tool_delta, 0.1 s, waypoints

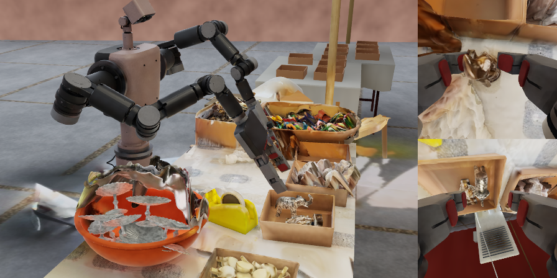R 259 701 1513, 57 82 5, 26 -23 94, 106. L 306 802 1960, 45 89 -9, -20 0 -98, 23. Camera 846, 0 34 94, 100 0 0

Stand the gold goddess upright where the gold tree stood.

R500500500500500500500 L511499482500501500479
